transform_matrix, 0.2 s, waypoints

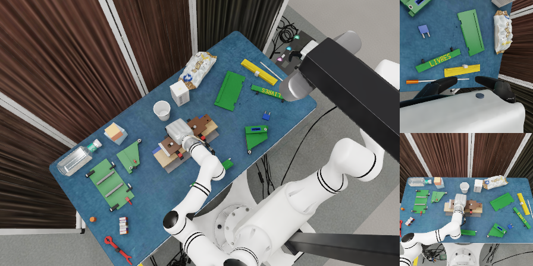R 377 -464 278, 44 28 -86, 86 16 49, 28, tips -10 75 129, -8 125 135, -15 88 81, -33 87 76, -52 92 73. L 476 10 91, -1 -17 -98, 100 -3 0, 76, tips -8 52 139, -7 145 147, 6 89 89, 23 90 84, 42 97 82. Camera 139 207 1201, 26 -21 -94, -64 -77 0
right matrix: -0.269 0.859 0.435 0.377 0.948 0.156 0.279 -0.464 0.172 0.487 -0.856 0.278; gripper: 0.028; thumb: -0.010 0.075 0.129; index: -0.008 0.125 0.135; middle: -0.015 0.088 0.081; ring: -0.033 0.087 0.076; little: -0.052 0.092 0.073
left matrix: 0.024 1.000 -0.008 0.476 0.985 -0.025 -0.173 0.010 -0.173 -0.004 -0.985 0.091; gripper: 0.076; thumb: -0.008 0.052 0.139; index: -0.007 0.145 0.147; middle: 0.006 0.089 0.089; ring: 0.023 0.090 0.084; little: 0.042 0.097 0.082

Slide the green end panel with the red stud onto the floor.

right matrix: -0.271 0.859 0.435 0.377 0.947 0.157 0.280 -0.464 0.172 0.488 -0.856 0.278; gripper: 0.032
left matrix: 0.026 1.000 -0.008 0.476 0.984 -0.027 -0.175 0.011 -0.175 -0.003 -0.985 0.099; gripper: 0.084; thumb: -0.008 0.053 0.139; index: -0.007 0.144 0.147
